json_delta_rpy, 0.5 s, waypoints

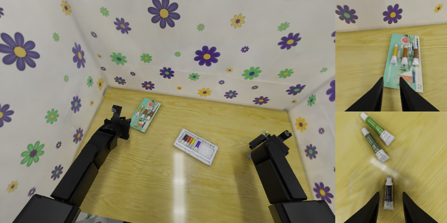R 394 -374 40, 16 -29 -94, -85 -52 1, 35. L 520 203 93, 79 -23 -58, -29 -96 -1, 25. Base. Camera 214 28 678, 51 -1 -86, 0 -100 1

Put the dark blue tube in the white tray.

{"right": {"position": {"x": -1.1, "y": -1.9, "z": -21.8}, "rotation": {"roll": 0.2, "pitch": 0.3, "yaw": -0.4}, "grip": 0.36}, "left": {"position": {"x": 0.0, "y": -0.1, "z": 0.0}, "rotation": {"roll": -0.1, "pitch": 0.0, "yaw": -0.1}}}
